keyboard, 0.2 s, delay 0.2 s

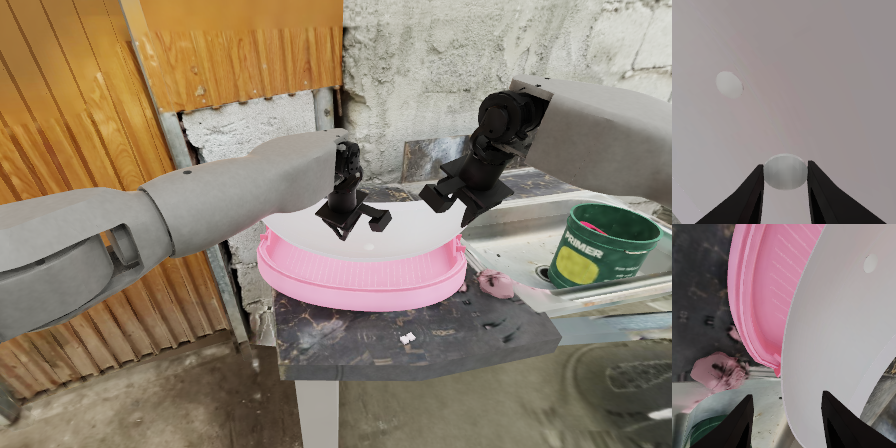R 216 307 523, -9 94 34, -51 -33 79, 42. L 15 410 624, 7 96 27, -57 26 -78, 27. Base. Camera 508, -1 53 85, 100 1 0

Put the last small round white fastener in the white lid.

L> d2 f17 w5 q1 x11
